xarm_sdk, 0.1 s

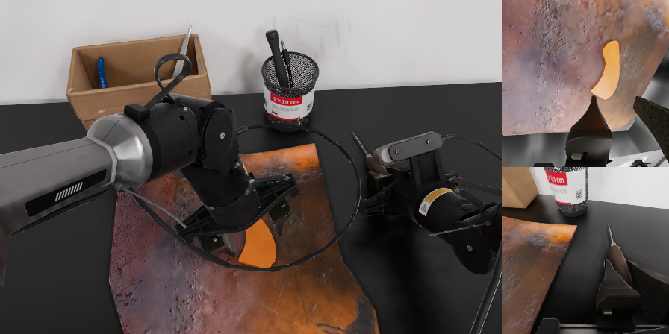R 448 -172 10, 79 25 -56, 30 -95 0, 22. L 330 26 59, 4 -24 -97, 29 -93 25, 57. Camera 40 30 575, 61 -1 -79, -4 -100 -2
right.set_servo_cartesian([448.2, -172.0, 10.2, 180.0, -55.8, 17.3])
right.set_gripper_position(191)
left.set_servo_cartesian([330.2, 25.6, 59.3, 165.7, 1.8, 16.8])
left.set_gripper_position(487)

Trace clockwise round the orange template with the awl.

right.set_servo_cartesian([459.0, -170.7, 14.9, 179.7, -58.9, 17.5])
right.set_gripper_position(0)
left.set_servo_cartesian([339.6, 17.4, 63.8, 174.0, -9.3, 0.6])
left.set_gripper_position(599)
